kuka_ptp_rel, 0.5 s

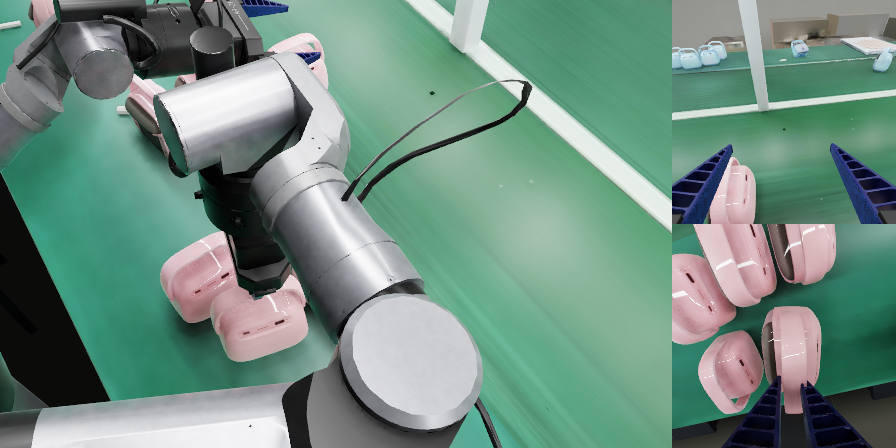R joints -79 -41 66 -109 -81 91 12, 292 -54 162, 0 0 -100, -30 -95 0, 20. L joints -10 9 5 -115 17 41 99, 540 214 232, 96 -15 -23, -17 -99 -3, 103. Camera 162 -388 819, 33 44 -83, 80 -59 0

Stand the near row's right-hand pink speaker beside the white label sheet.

R: PTP_REL {A1 -2.12, A2 -1.91, A3 -2.58, A4 -2.64, A5 -3.60, A6 2.39, A7 1.54}
R: GRIP(0.0)
